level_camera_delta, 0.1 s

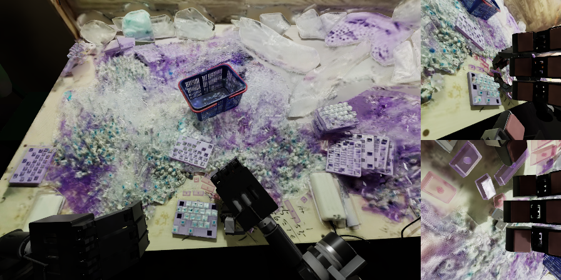R 62 605 188, -82 54 20, 18 -9 98, 18, tips -22 93 159, -32 119 148, -39 127 113, -37 145 88. L -158 468 19, 74 42 -52, -66 35 -66, 31, tips -19 -100 155, -32 -131 149, -39 -149 123, -38 -168 97. Camera 619, 1 85 53, 100 -2 0

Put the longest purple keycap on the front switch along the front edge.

R500502500500500500499t502501499i501501501m499502502r499501501 L500500500500500500499t500500500i500500500m500500500r500500500
